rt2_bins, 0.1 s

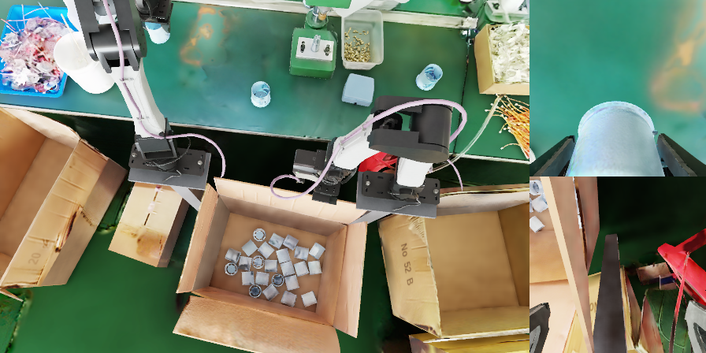R 18 -129 651, 3 -5 -100, 100 -9 3, 90. L 351 388 820, -3 0 -100, 0 -100 0, 51. Camera -252 17 1702, 24 3 -97, 13 -99 0

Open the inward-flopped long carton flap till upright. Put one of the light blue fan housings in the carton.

0 128 128 130 128 128 128 0 128 128 128 128 128 128 185
